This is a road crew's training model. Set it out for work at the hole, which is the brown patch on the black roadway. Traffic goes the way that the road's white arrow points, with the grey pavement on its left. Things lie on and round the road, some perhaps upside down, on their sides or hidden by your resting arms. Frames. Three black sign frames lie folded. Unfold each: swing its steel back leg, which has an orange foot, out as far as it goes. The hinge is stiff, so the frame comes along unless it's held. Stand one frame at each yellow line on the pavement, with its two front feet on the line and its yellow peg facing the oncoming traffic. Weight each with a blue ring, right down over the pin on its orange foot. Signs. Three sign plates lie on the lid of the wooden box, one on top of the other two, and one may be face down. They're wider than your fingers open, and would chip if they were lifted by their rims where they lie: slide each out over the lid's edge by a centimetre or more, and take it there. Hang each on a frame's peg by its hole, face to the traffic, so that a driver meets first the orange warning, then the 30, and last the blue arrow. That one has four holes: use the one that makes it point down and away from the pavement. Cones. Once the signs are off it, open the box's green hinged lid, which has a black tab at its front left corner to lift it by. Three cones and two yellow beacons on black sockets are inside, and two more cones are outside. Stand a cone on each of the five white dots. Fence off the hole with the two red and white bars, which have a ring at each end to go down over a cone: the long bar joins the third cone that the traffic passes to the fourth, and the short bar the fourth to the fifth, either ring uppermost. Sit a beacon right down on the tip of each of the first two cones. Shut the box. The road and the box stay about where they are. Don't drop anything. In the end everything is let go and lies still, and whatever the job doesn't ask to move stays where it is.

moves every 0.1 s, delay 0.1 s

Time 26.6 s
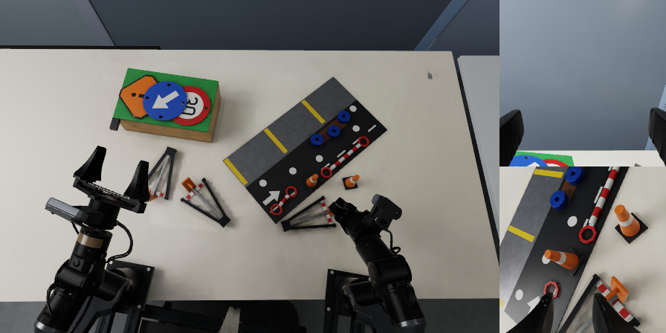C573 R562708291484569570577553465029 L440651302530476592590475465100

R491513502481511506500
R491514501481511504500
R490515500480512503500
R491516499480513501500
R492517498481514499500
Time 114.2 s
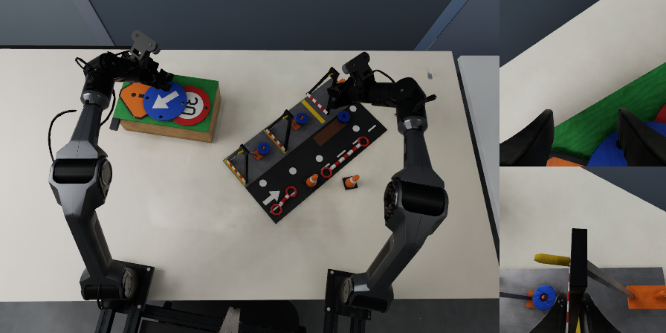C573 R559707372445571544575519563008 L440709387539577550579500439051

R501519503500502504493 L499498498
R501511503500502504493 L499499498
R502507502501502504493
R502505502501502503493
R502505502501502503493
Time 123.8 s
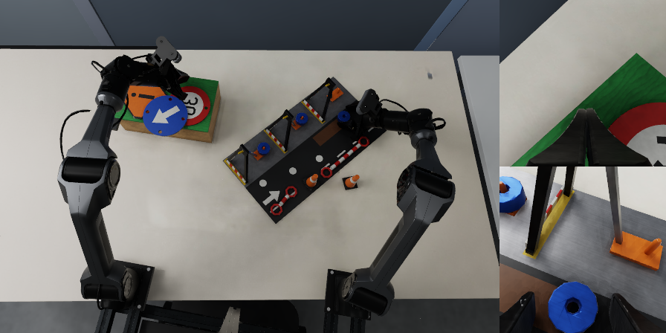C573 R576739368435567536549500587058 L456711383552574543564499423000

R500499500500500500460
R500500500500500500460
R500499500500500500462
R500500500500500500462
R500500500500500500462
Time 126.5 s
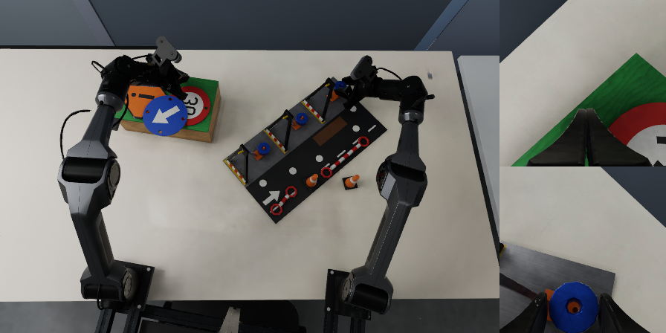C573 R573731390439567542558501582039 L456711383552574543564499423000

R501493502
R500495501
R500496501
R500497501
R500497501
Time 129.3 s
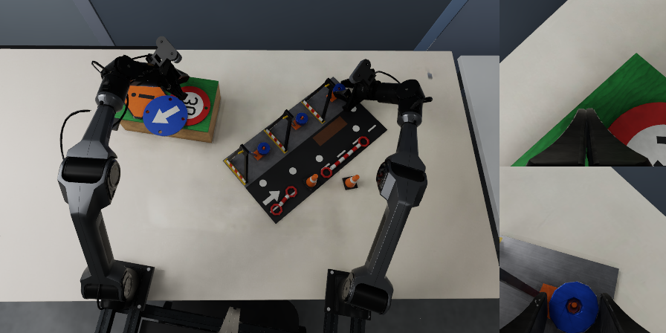C573 R573735390439567542557501582039 L456711383552574543564499423000

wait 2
R500499500500500501514
R499499500500500501508
R500499500500500501506
hold
R500502498
R500503498
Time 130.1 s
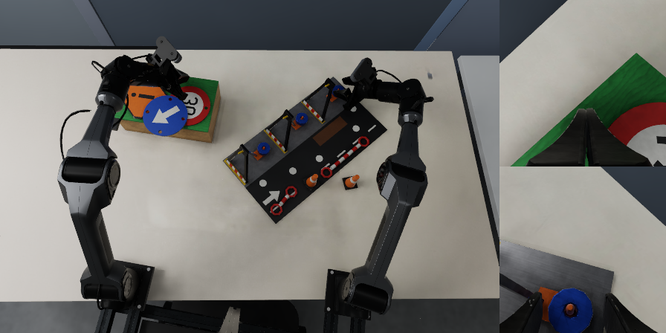C573 R573733391439566543558500582046 L456711383552574543564499423000

R499503498
R507493494
R514483489
R514465489500503500500
R511450492501505500500
R497440498503507502500
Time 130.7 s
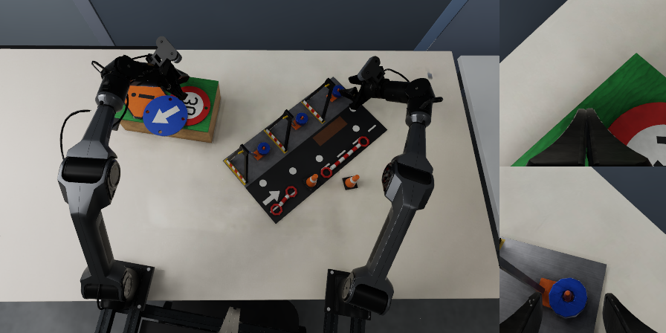C573 R578727389439566545560500580046 L456711383552574543564499423000

R486436503503509504500
R473438505502510506500
R464439507502511508500
R456443507502511510500
R453446507502512512500
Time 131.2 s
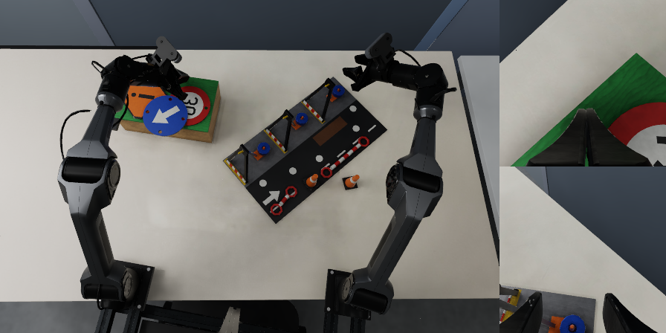C573 R573702390442560554568500573046 L456711383552574543564499423000

R449450505501512514500
R446452504501512515500
R442456502500511517500
R439459500500510518500
R445467498499509517500
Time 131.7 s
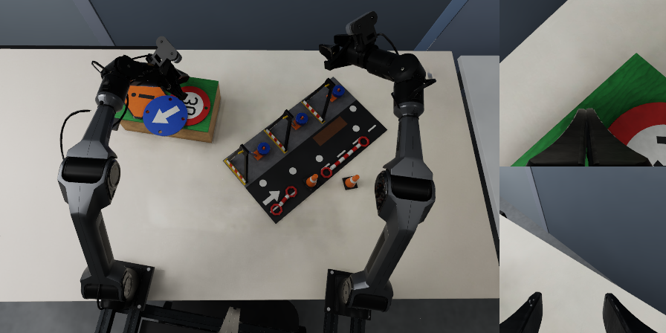C573 R550680392441548565578513561046 L456711383552574543564499423000

R452473496499508516500
R457477496499508515500
R471485498500506510500
R470486496499505510500
R466486493499505512500
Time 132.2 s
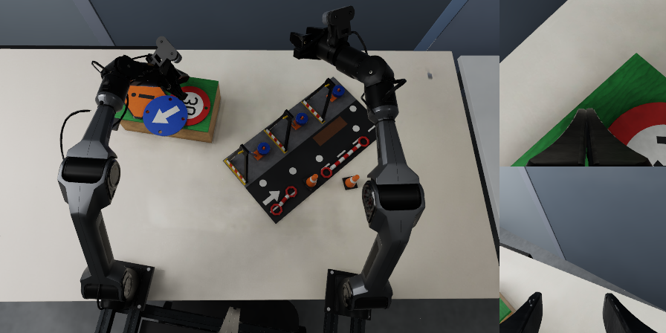C573 R531671391440538570580530553046 L456711383552574543564499423000

R461484492498506514500
R468487493499505511500
R468488492498505511500
R466489490498505512500
R463489488497506514500
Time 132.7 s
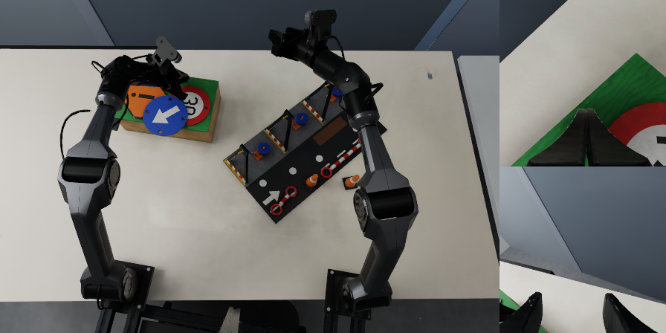C573 R518666388439531573577543546046 L456711383552574543564499423000

R471492490498504511500
R470493489498504511500
R468494487497505512500
R466494485496506514500
R460496481496506516500
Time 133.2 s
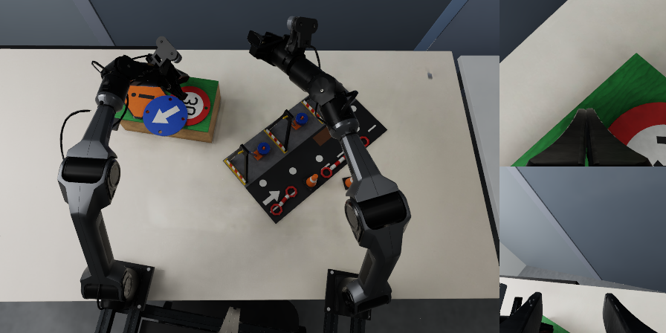C573 R506664384439525575572556540046 L456711383552574543564499423000

R460498479496506515500
R463499480496506515500
R465501478495506515500
R466504477495506515500
R467505476495506514500
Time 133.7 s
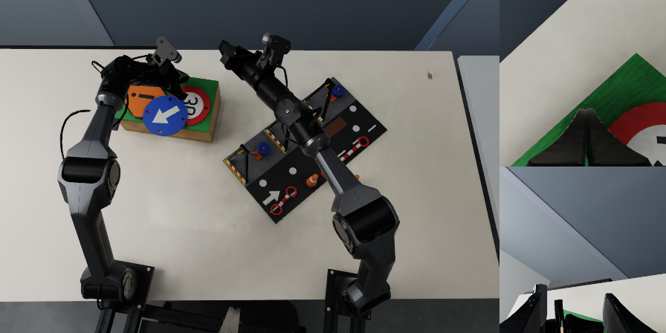C573 R488665375441517579560575529046 L456711383552574543564499423000

R468508475495506514500
R470510474495506514500
R471512473495506514500
R480507481497504509500
R481509480498504508500
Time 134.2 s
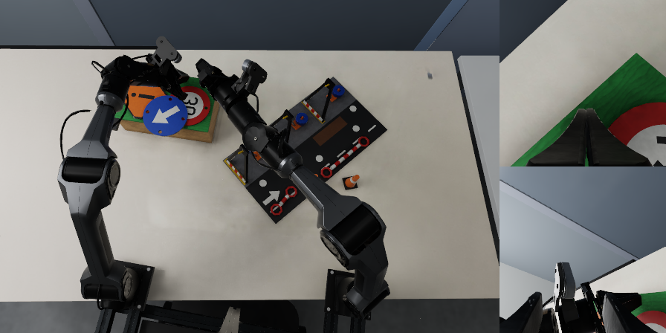C573 R476670366444514582546587516046 L456711383552574543564499423000

R479513477497505509500
R477519473496506511500
R480516478497504508500
R481519478497504508500
R481522476497505508500
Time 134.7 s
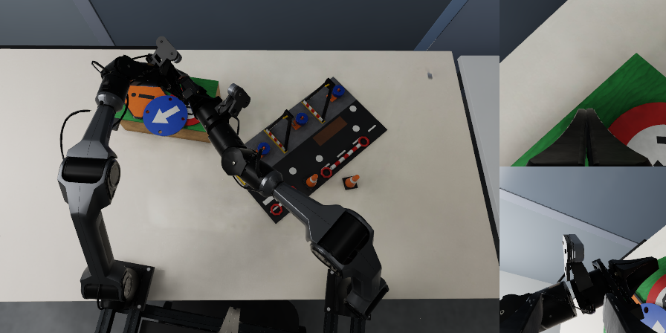C573 R466674356447511584533594509046 L456711383552574543564499423000

R481526474497506510500
R483522478498504507500
R484523478498504507500
R484525477499504507500
R484529475499505509500
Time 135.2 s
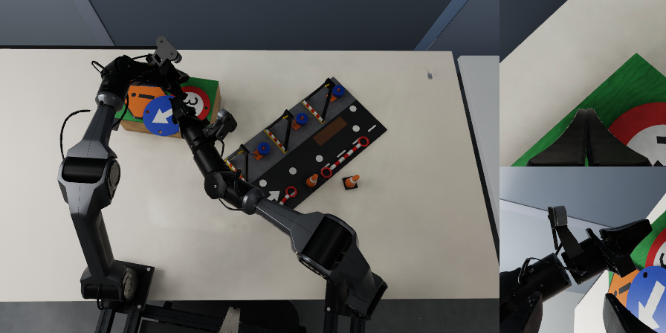C573 R459682347451509587522597503046 L456711383552574543564499423000

R486524479499503506500
R486526480500503506500
R485528480501503506500
R484532480501504508500
R486524483501502505500
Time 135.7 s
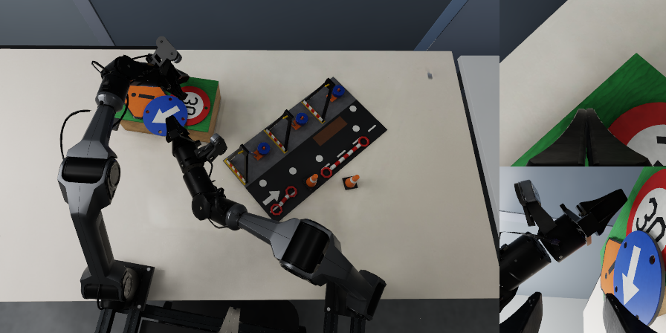C573 R453694339456506590510599498046 L456711383552574543564499423000

R487521487502501505500
R488517490503501505500
R489517492503502505500
R489516493504501504500
R490509492504500503500
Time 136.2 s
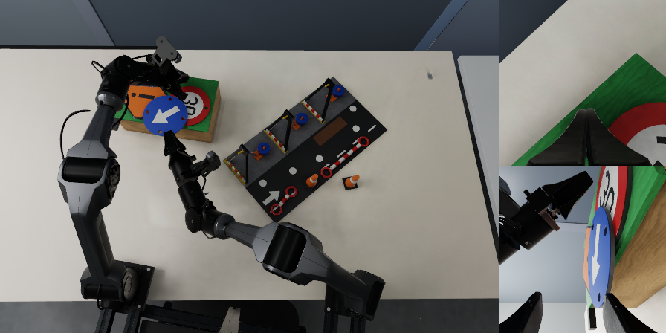C573 R449706335459505591504600496046 L456711383552574543564499423000

R492506494504500502500
R493504496504499502500
R493503496503499501500
R493504496503499501500
R493503496503499501500
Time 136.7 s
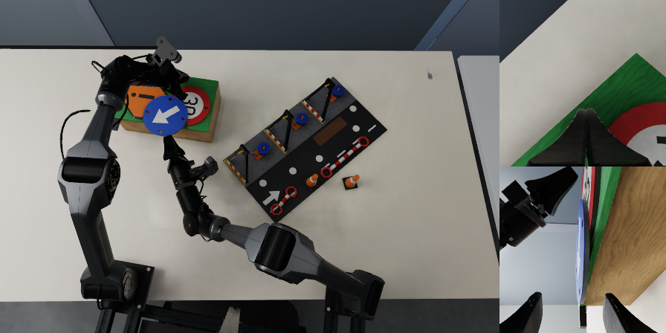C573 R448711335461503592501600497046 L456711383552574543564499423000

R493503496504499501500
R493503495504499501500
R493500495504499500500
R494497495503498500500
R495495495503498500500
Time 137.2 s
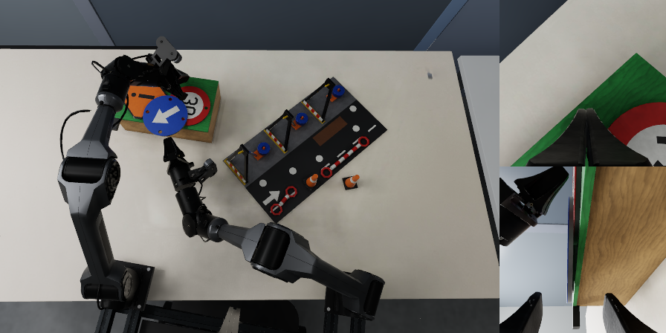C573 R447715335461503592499600497046 L456711383552574543564499423000

R495495496503499500500
R496495496503499500500
R496495496503499500500
R496496496503499499500
R497497497
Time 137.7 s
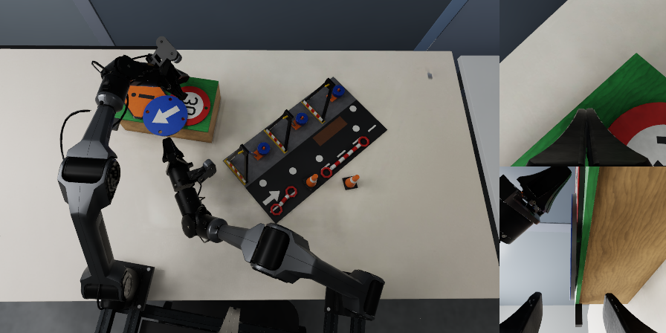C573 R446714334461501592499600498046 L456711383552574543564499423000

R498499499
R500500500
hold
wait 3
R499501506
R497501512
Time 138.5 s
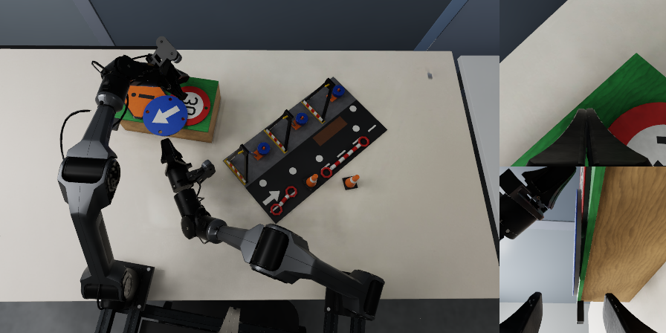C573 R446713333460500592499600500046 L456711383552574543564499423000

R494501515
R494502519
R495503518
R495503515
R495503513
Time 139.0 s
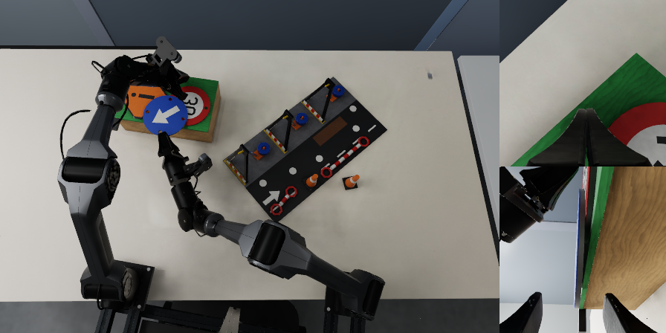C573 R444713338460498592499600501046 L456711383552574543564499423000

R497503509
R498503508
R498504509
R497503511
R497503511
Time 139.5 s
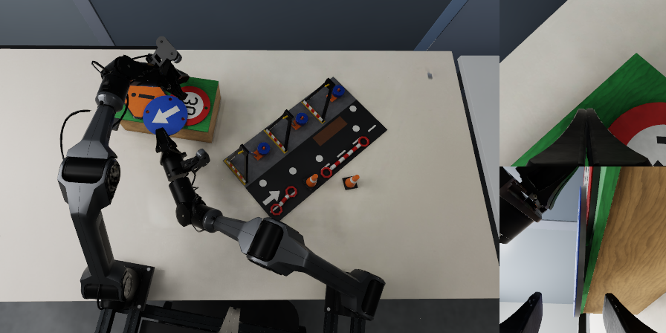C573 R441713341460498591499600502046 L456711383552574543564499423000

R499504508
R501504505
R502504504497500500500
R502504504497500500500
R502504504
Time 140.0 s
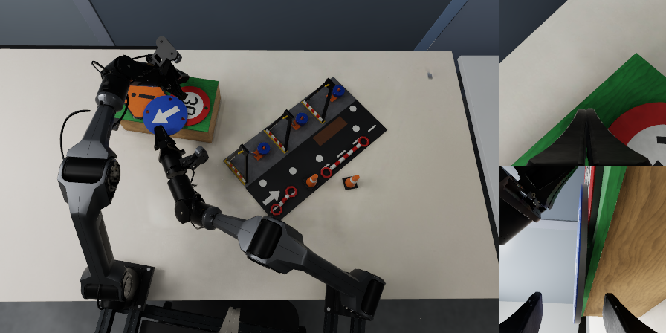C573 R441713343459499591500600502046 L456711383552574543564499423000

R502502503
R501501502
hold
hold
hold
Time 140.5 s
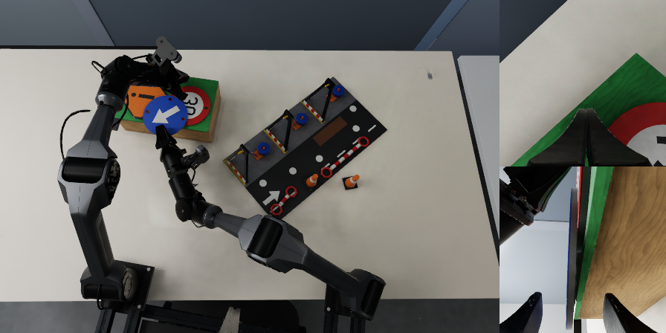C573 R441715344459501591500600499046 L456711383552574543564499423000

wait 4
R500499500500500500460
R500499500500500500460
R500499500500500500470
R500499500500500500490
R500504499
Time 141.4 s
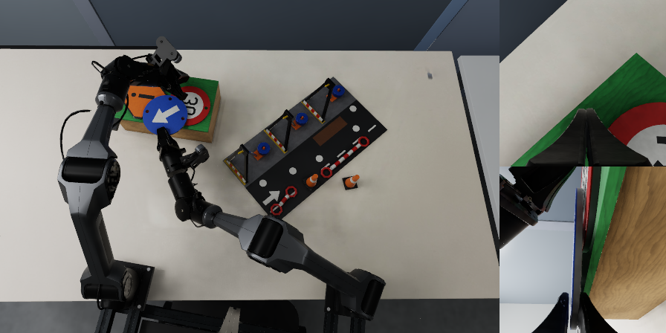C573 R441713344459500591500600500004 L456711383552574543564499423000

R500502499
R500502499
R503488491
R505473482500499499496
R505468471500497497496
R503466462501494496496
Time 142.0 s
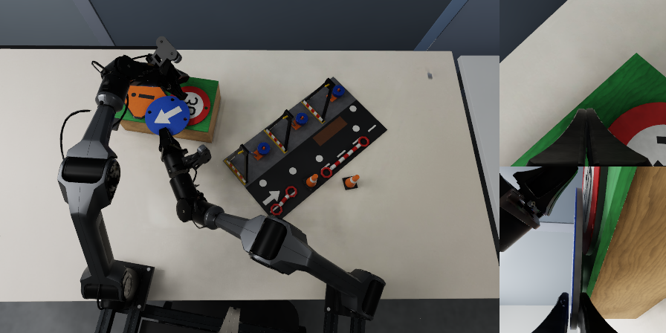C573 R443712343460502592501600498005 L456711383552574543564499423000

R501471460501493495496
R504476459502491493496
R507479458502489491496
R509479457502488490496
R504483469503491493496
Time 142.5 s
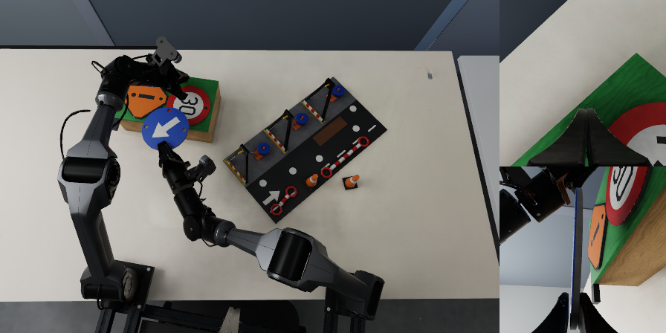C573 R446702329452506588509600498005 L456711383552574543564499423000

R512475472504489491496
R523467471505487487496
R533456480507485484496
R538447493510486484496
R540446512512490485496
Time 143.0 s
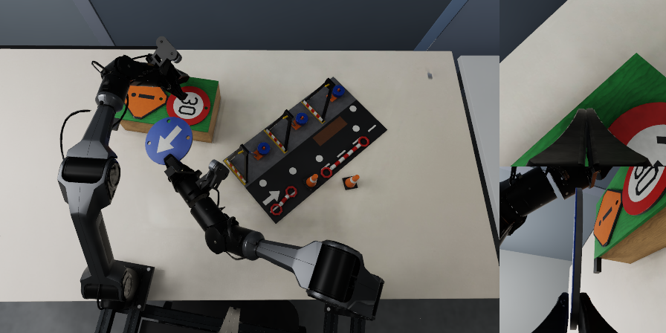C573 R455689316438513577526597504005 L456711383552574543564499423000

R540448522513492485496
R540453530513495485496
R540456533513496485496
R535462531512497487496
R530465527511498489496
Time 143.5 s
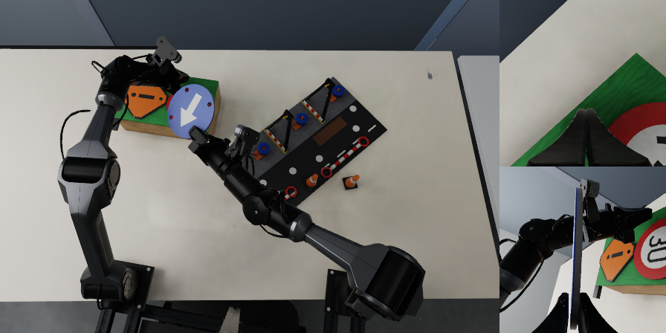C573 R472670327434516574543588520005 L456711383552574543564499423000

R528468524510498490496
R519476516508499493496
R521477517508499493496
R524477519508500492496
R530474523509500490496
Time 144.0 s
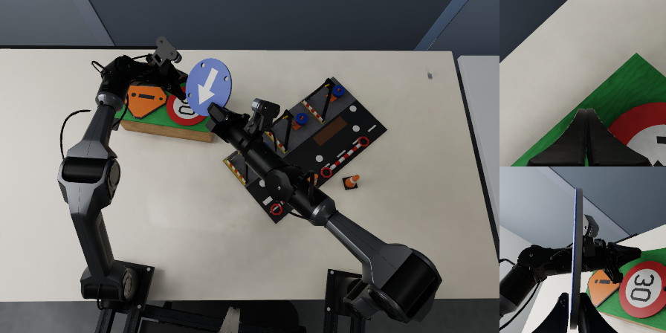C573 R482662337435517574553580528005 L456711383552574543564499423000

R523477518508500493496
R524479517508500492496
R528481519507500491496
R534481523508500489496
R526482517506500492496
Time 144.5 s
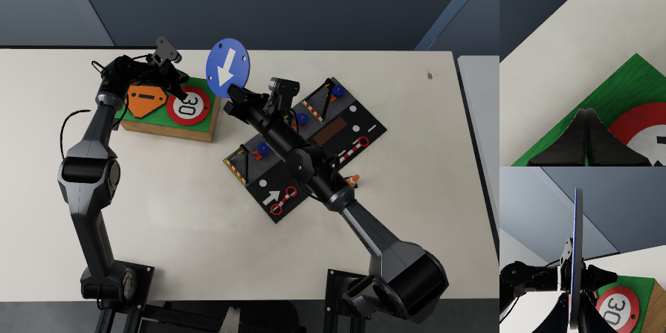C573 R492658345437520575562571534005 L456711383552574543564499423000

R526486516506499492496
R530490517505499491496
R535492520506499488496
R526493516504500492496
R526498515503499492496
